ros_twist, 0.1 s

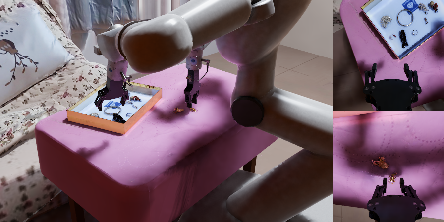R 247 -83 38, 1 0 -100, -8 -100 0, 33. L 402 212 132, 35 -25 -90, -59 -81 0, 69. Camera -234 1141 704, 38 -79 -47, -90 -43 0

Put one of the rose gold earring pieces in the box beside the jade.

right_twist: {linear: {x: 0.002, y: 0.002, z: -0.069}, angular: {x: 0.00, y: 0.00, z: 0.00}}
right_gripper: {position: 0.032}
left_twist: {linear: {x: 0.000, y: 0.000, z: 0.000}, angular: {x: 0.00, y: 0.00, z: 0.00}}
left_gripper: {position: 0.069}
